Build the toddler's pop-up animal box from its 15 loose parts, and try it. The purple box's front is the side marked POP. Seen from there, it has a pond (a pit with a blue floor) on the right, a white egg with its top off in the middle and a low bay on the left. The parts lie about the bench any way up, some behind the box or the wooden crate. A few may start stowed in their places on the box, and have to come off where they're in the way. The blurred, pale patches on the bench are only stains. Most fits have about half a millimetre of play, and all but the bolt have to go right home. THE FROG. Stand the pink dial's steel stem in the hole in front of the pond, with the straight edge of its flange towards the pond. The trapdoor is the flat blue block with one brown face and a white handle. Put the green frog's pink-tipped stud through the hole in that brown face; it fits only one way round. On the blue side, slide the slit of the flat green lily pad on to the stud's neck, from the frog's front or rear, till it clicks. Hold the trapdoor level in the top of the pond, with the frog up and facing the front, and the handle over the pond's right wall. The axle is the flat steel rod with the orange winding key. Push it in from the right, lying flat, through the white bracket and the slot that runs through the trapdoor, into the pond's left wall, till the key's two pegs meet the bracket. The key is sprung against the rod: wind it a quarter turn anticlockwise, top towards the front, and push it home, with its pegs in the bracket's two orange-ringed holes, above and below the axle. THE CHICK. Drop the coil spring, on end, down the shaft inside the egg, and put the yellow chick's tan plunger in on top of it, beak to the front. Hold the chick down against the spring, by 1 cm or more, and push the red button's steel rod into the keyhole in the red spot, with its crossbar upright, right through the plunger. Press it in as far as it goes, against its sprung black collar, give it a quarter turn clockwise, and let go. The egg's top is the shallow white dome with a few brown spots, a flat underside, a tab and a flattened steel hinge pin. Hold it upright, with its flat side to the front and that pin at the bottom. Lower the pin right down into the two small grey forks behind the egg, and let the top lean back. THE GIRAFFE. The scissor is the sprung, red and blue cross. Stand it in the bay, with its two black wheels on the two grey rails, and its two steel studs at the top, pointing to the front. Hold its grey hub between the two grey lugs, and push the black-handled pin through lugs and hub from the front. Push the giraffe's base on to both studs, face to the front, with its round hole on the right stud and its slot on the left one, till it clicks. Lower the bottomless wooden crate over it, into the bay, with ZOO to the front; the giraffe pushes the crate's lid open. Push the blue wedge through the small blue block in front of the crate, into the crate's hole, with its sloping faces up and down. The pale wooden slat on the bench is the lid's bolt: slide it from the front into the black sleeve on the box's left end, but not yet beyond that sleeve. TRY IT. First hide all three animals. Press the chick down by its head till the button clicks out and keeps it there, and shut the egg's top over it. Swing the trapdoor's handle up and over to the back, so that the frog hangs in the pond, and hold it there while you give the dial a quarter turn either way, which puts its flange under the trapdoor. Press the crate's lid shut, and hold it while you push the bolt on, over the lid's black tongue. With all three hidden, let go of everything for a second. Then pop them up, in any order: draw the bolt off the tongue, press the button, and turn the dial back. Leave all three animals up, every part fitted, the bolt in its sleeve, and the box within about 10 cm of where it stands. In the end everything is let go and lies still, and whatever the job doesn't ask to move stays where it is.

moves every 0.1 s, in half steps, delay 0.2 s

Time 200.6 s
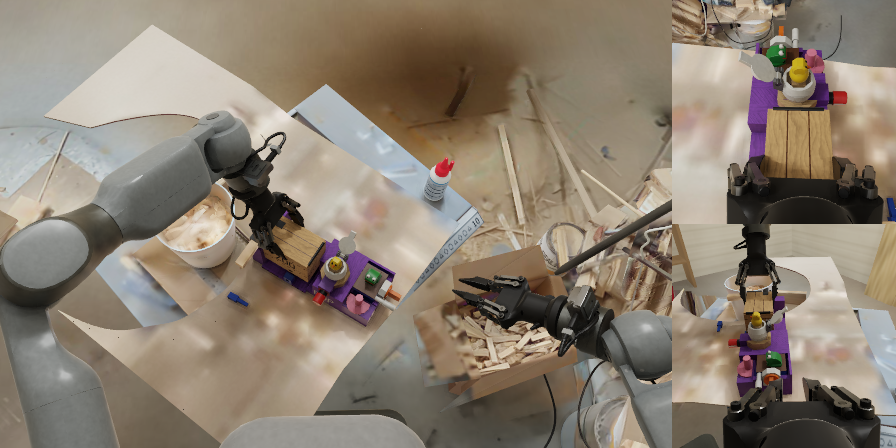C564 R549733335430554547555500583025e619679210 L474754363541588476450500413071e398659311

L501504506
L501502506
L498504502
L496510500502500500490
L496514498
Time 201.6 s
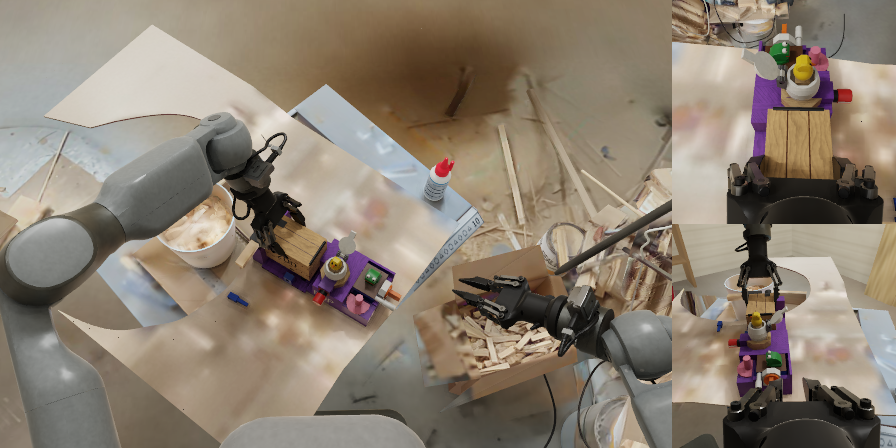C564 R549733335430554547555500583025e619679210 L474755364542588477450501413071e399658312

L493526495
L493526495500500502490
L493530495
L500500500500500500490
hold
hold
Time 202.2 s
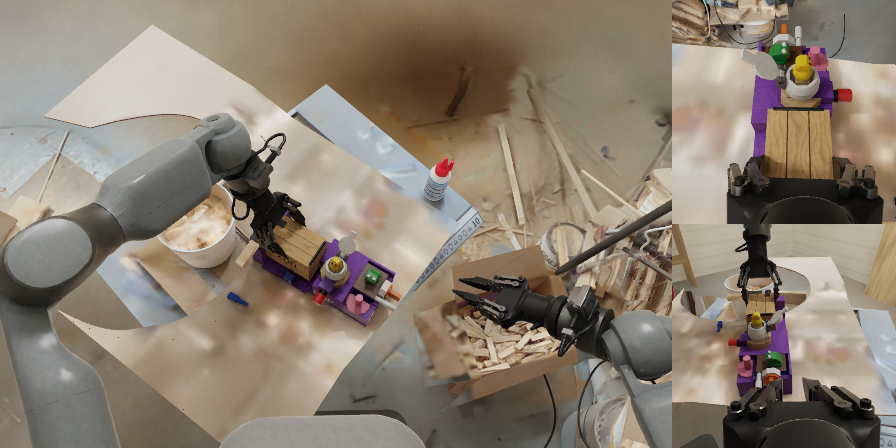C564 R549733335430554547555500583025e619679210 L474755364543588477450502414071e399658311

L498504500
L497498494498500502490
L493492489496500504490
L493488489496500504490
L496500496
L498512498
L498512498
L498510498
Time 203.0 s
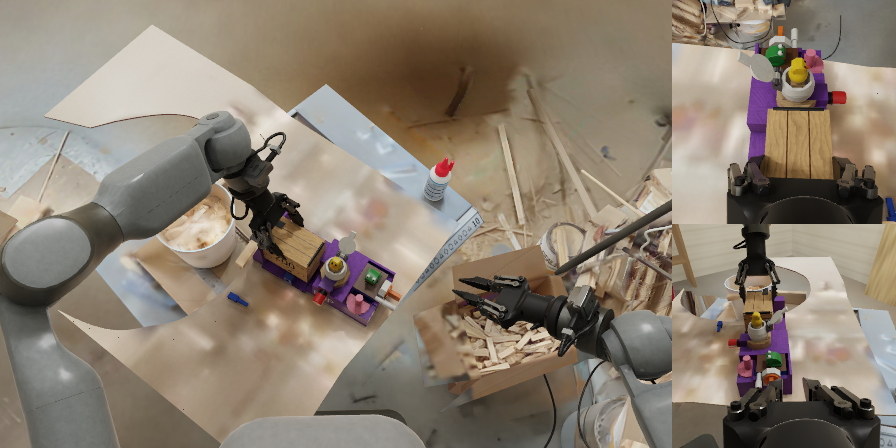C564 R549733335430554547555500583025e619679210 L473754363541588476450499413071e399657311

L498508500
L500506502
L503506506
L502504504
L500504502
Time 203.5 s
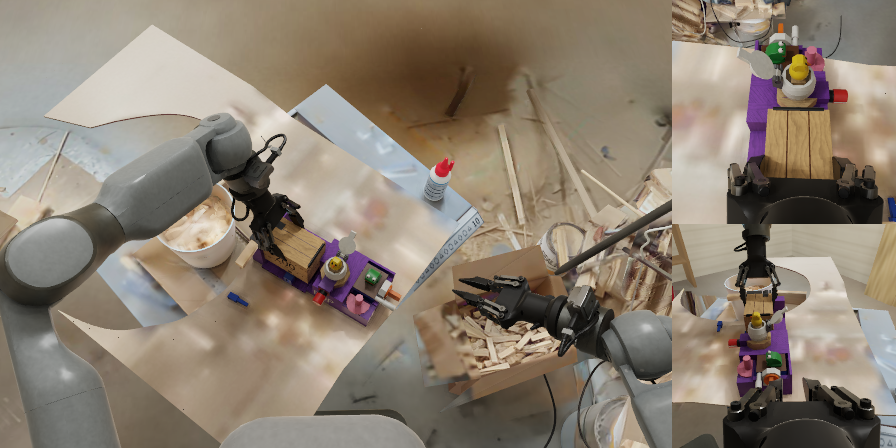C564 R549733335430554547555500583025e619679210 L473755363541588476450499413071e399658312

L500506502
L498510502502500498490
L498514502
L498512502
L498512502
